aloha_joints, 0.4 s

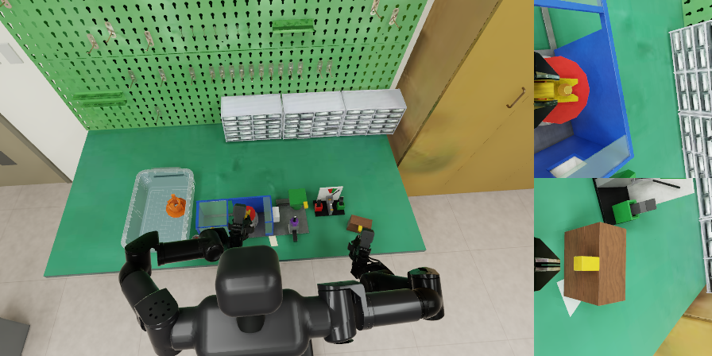R joints -16 -81 82 -105 -89 -32 -38, 367 -488 73, 74 -29 -61, -36 -93 0, 0. L joints -60 38 -100 -111 92 2 62, 478 25 158, 76 -17 -62, -23 -97 -1, 18. Camera -109 -39 1425, 53 -3 -85, -8 -100 -1
[-1.040, 0.656, -1.740, -1.931, 1.600, 0.029, 1.090, 0.17, -0.275, -1.410, 1.431, -1.828, -1.553, -0.560, -0.658, 0.00]

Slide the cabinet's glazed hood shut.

[-1.042, 0.653, -1.738, -1.928, 1.602, 0.030, 1.092, 0.36, -0.275, -1.410, 1.431, -1.828, -1.553, -0.560, -0.658, 0.00]
